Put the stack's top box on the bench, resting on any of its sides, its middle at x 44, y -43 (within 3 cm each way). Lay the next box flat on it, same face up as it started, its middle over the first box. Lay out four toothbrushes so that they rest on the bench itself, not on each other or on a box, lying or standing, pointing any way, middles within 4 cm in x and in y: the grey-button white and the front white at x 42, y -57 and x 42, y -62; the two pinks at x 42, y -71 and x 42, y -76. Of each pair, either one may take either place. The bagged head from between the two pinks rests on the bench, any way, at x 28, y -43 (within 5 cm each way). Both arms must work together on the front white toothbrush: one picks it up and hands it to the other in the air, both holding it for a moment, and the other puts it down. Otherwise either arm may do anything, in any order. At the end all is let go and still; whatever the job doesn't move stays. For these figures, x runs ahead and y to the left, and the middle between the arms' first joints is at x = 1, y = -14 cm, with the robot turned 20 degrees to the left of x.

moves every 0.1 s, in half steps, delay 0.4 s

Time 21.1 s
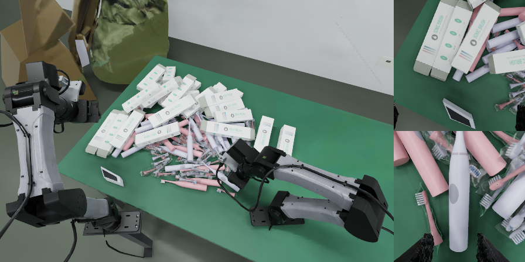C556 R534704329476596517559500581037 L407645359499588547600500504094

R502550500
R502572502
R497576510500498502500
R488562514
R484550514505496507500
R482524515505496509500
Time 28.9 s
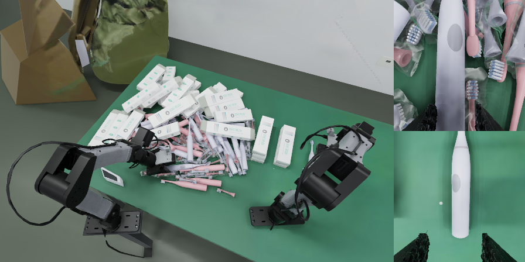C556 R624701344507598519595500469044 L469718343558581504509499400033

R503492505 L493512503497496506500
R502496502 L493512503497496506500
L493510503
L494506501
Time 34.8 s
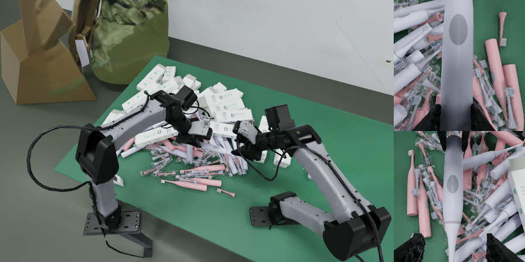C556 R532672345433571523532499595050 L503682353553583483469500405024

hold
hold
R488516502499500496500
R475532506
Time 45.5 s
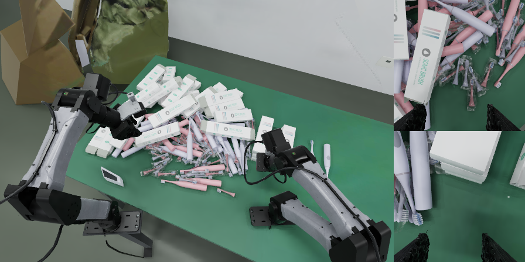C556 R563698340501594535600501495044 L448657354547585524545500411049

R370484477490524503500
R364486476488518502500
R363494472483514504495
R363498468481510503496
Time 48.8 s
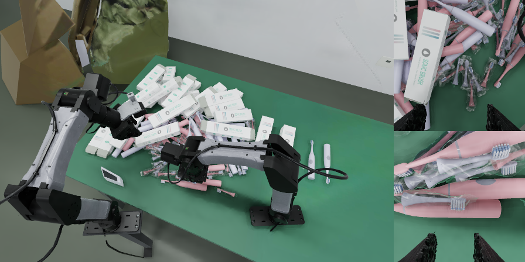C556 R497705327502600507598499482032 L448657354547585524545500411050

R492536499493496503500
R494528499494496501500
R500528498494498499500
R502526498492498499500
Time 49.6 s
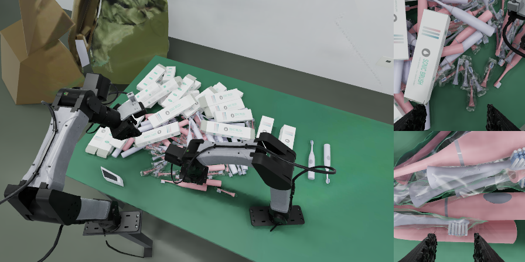C556 R497715328500600502599500483032 L448657354547585524545500411050

hold
hold
hold
R500498500500500500495
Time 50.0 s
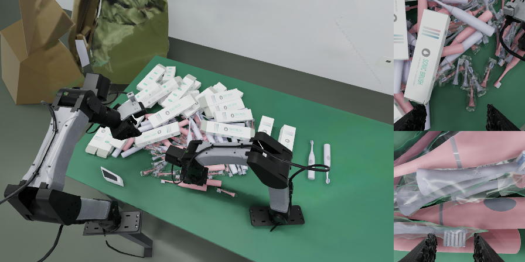C556 R498718328501600499599499484032 L448657354547585524545500411050

R500498500500500500495
R500498500500500500493
R502500500500502498493
R502500500500502498493
R502500500500502498493
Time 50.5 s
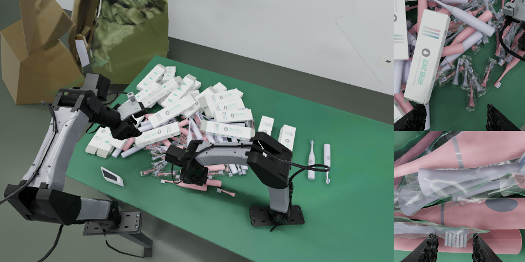C556 R497718328501600499599499484029 L448657354547585524545500411050

R502500500500500498493
R502500500500500498493
R502500500500500498495
R502500500500500498495
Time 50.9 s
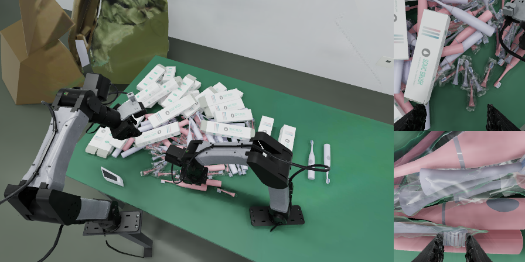C556 R497718328500600498599499484019 L448657354547585524545500411050

R502498500500500498506
hold
hold
hold
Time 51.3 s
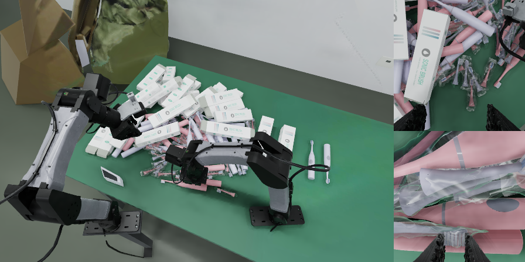C556 R497718328500600498599499484018 L448657354547585524545500411050

R502474500
R502450500
R518422501
R536402503502502502500
R590412505503504505500
R630424509507506507500
R665454504508504503500
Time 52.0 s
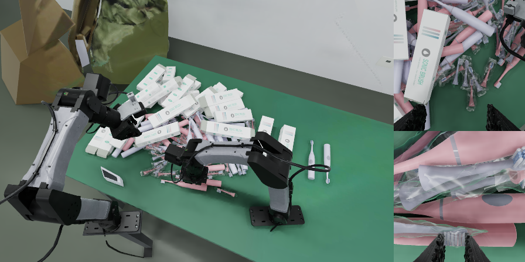C556 R498716327503600497599497484018 L448657354547585524545500411050

R676478502506502499500
R669488505508500499500
R667490506510498501500
R665490506510496501500
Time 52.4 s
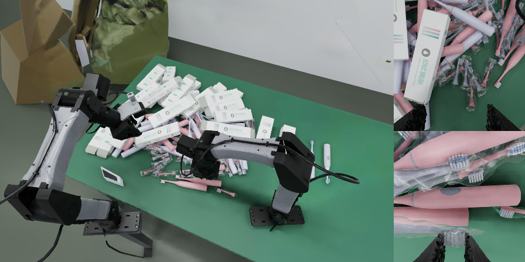C556 R511705329501600498598498479018 L448657354547585524545500411050

R665494506510492499500
R665496502508490497500
R666500498508486497500
R664504498507482495500
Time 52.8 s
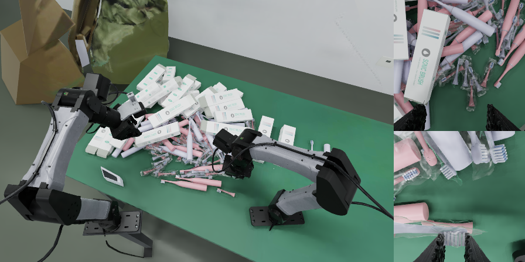C556 R540704330501600499596499471018 L448657354547585524545500411050

R660512497507476495500
R630540499507472497500
R602566505508468497500
R558574517512468498500
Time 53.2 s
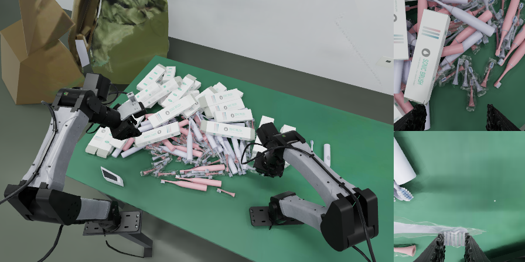C556 R569703332501600503592500461018 L448657354547585524545500411050

R534568531519472497500
R519552539523478493500
R512544540523486495500
R509528538521492495500
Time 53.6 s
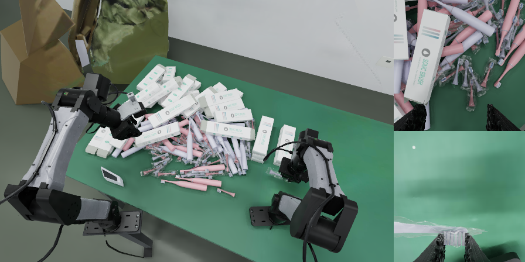C556 R590709327501600498591498459018 L448657354547585524545500411050

R507514533521494497500
R506504531519496497500
R502502527516496498500
R501502522514496500500
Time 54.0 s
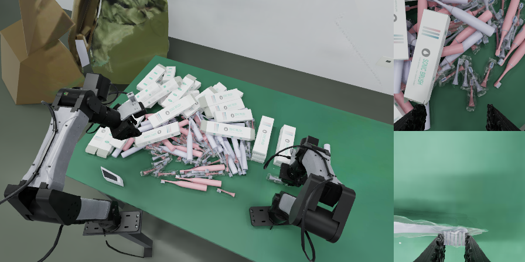C556 R593718328502600499595498468018 L448657354547585524545500411050

R501502520514498500500
R500500516512498500500
R500498512510498499500
R501496510506500499500
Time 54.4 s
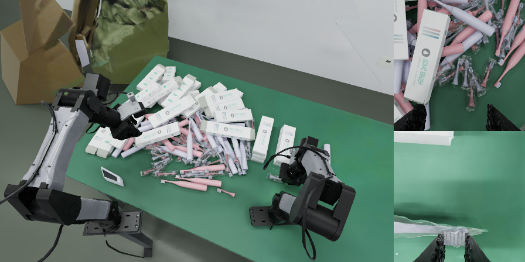C556 R593719329503600501595498468018 L448657354547585524545500411050

R501498506
hold
hold
hold
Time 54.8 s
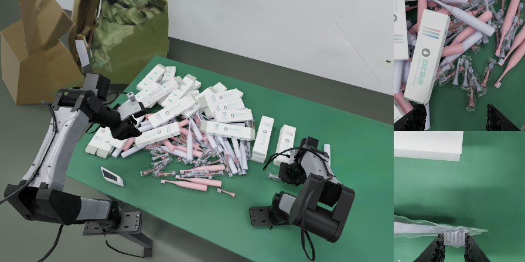C556 R593720331503600506595499470018 L448657354547585524545500411050

hold
R500500498500500500517
R500500498500500500517
R500500498500500500511
hold
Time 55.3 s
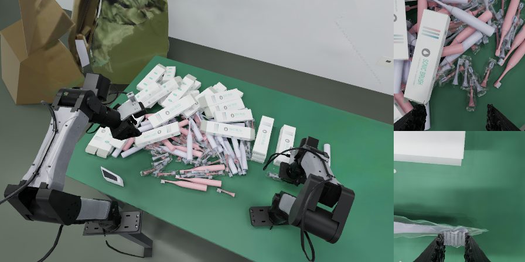C556 R593720331503600507595499470018 L448657354547585524545500411050

hold
hold
R496460497502480500500
R492422497502460502500
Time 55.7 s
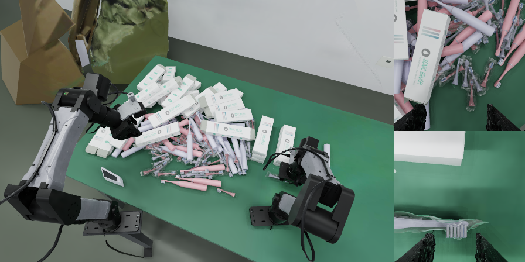C556 R593720331503600507595499470035 L448657354547585524545500411050

R476386497504436503500
R459370492501420504500
R418400478497408508500
R385432469491402509500
R355470467491402509500
R345490471493408507500
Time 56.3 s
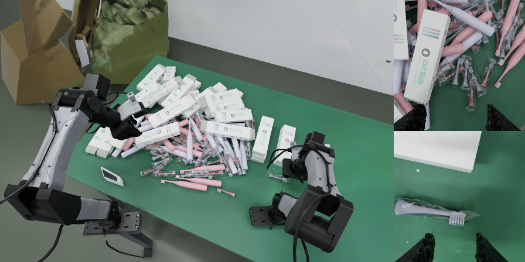C556 R594708334504599513599498486035 L448657354547585524545500411050

R341500479497416506500
R344508485497426506500
R345512493499434506500
R341514507503434505500
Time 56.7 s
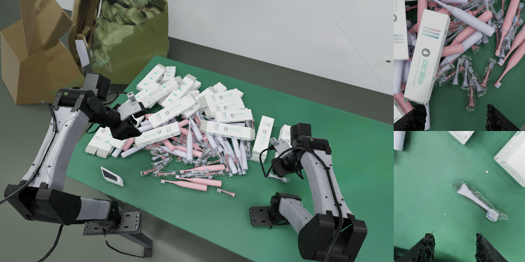C556 R575698333495599514592499540035 L448657354547585524545500411050

R334510516509432509500
R325504525514430514500
R337506523514434516500
R352512517512436516500
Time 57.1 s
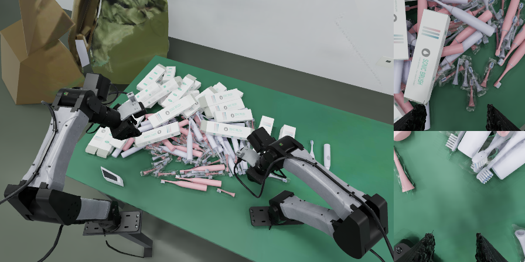C556 R550701328489599505560503580035 L448657354547585524545500411050

R401506514510456514500
R438498511508474511500
R464490509507486509500
R473488506503490507500
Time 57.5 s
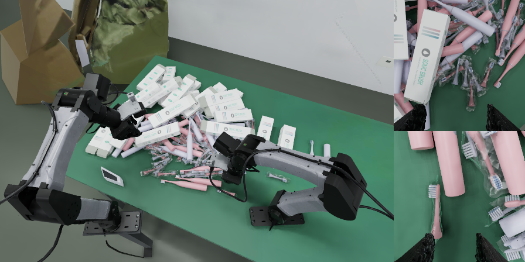C556 R527705328487599501527502596035 L448657354547585524545500411050

R475490504503492507500
R475490504501494504500
R479492503501496504500
R488496500
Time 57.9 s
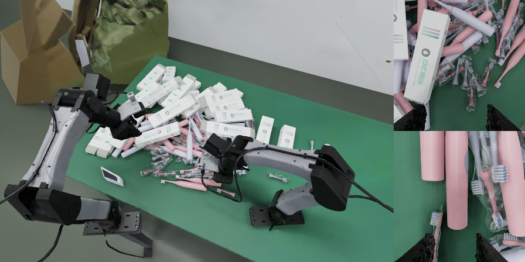C556 R520707329484599502515501599035 L448657354547585524545500411050

hold
hold
hold
hold
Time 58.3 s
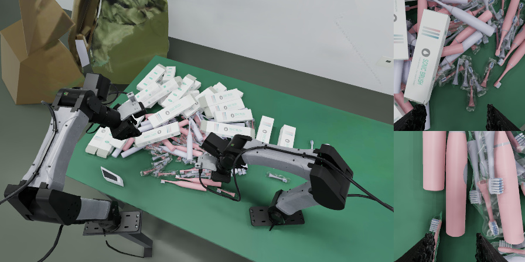C556 R517705330481598503513500599035 L448657354547585524545500411050

R504526499
R506552499
R510578497
R517594494
R510582499
R504566503
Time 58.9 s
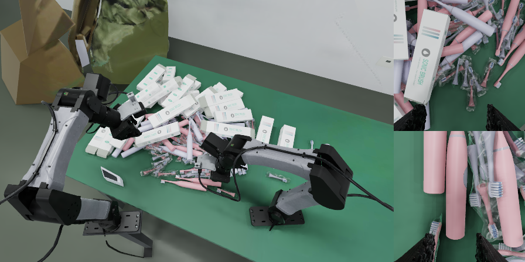C556 R516706330480598503512499599035 L448657354547585524545500411050

R499540506
R502524502
R506514501
R513514496
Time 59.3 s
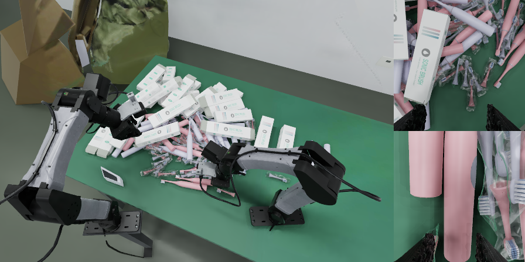C556 R518718329483598501512501599035 L448657354547585524545500411050

R517514492
R519516493497502495500
R517512494
R510506497
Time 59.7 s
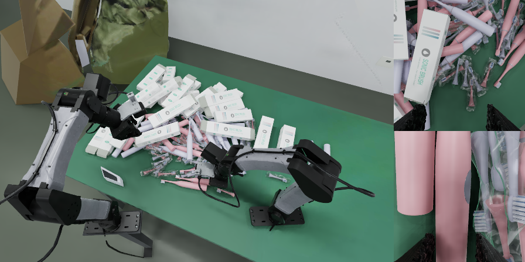C556 R516721331479598503512499599035 L448657354547585524545500411050

R504502499
hold
hold
hold
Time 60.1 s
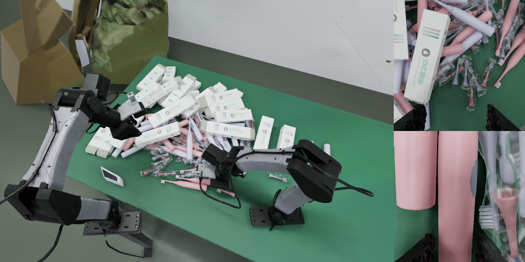C556 R518722329481598502512500599035 L448657354547585524545500411050

R502500500500500500465
R502500500500500500465
R502500500500500500477
R500500500500500500477
R500500500500500500477
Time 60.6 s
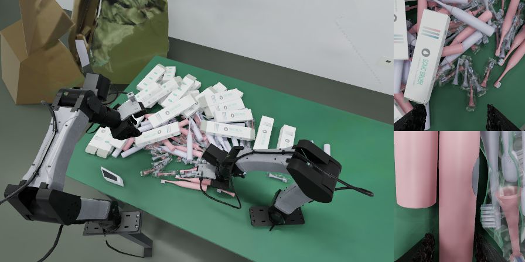C556 R518722329481598502512500599030 L448657354547585524545500411050

R500466502
R500432500
R501388504
R499352506
R541354510502514502490
R588374507499526496490
R645422507495540491490
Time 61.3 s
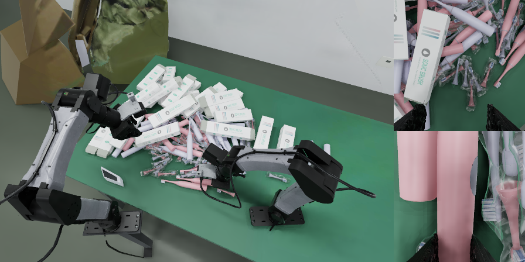C556 R518719329482598502512501599024 L448657354547585524545500411050

R666450510493548491490
R674472511495550493490
R675488504493548493490
R668494498491544495490
